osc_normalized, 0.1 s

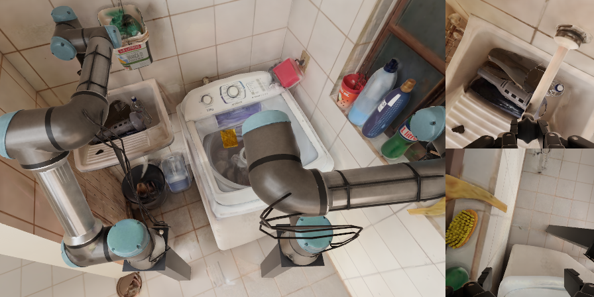R 152 -616 228, 0 0 -100, -51 86 0, 88. L 679 529 158, 0 1 -100, 72 -69 0, 28. Camera -189 -21 962, 52 1 -85, -2 -100 -2

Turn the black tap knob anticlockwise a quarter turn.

[0.000, 0.000, 0.000, 0.000, 0.000, 0.000, -1.00, -0.002, -0.001, 0.000, 0.002, -0.001, 0.274, 1.00]
